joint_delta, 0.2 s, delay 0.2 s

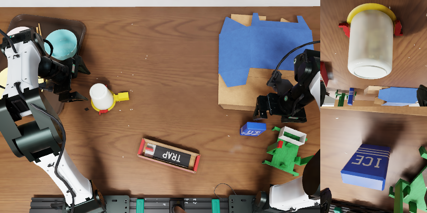R joints -10 96 72 -76 -10 -11, 255 -273 125, -14 21 -97, -5 -98 -21, 90. L joints 20 120 98 -80 31 -66, 366 293 123, 1 -54 -84, 100 1 1, 88. Camera 18 52 908, 33 1 -94, 0 -100 -1

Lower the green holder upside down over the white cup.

R345576540478609563501 L499506499498498503501
